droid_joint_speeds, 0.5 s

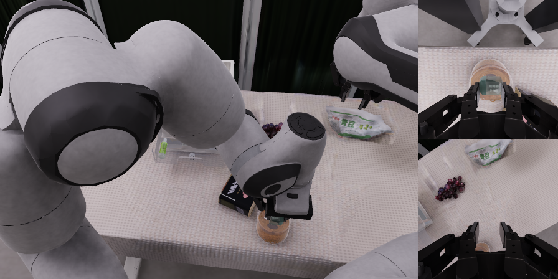R joints 31 -39 -24 -145 -24 114 5, 395 -252 357, 15 -9 -99, -50 -87 0, 32. L joints -40 3 -17 -149 2 152 76, 235 -122 104, 0 1 -100, 0 100 1, 31. Camera -197 3 910, 62 6 -78, 10 -99 0

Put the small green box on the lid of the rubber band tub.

[0.00, 0.00, 0.00, 0.00, 0.00, 0.00, 0.00, 0.62, 0.00, 0.07, 0.01, 0.00, 0.05, 0.06, -0.04, 1.00]
